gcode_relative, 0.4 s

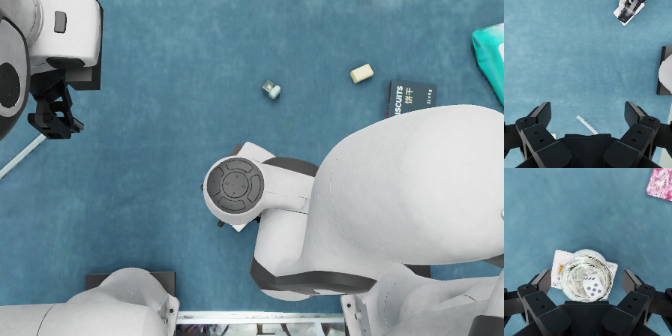R 189 41 32, 0 1 -100, -52 -85 0, 85. L 323 252 315, -2 -1 -100, -100 0 2, 85. Camera 129 32 868, 16 -2 -99, -2 -100 2

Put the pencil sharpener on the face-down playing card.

T1 G91 G1 X1.0 Y-0.7 Z22.3 A0.0 B0.0 C-0.4 S85.0
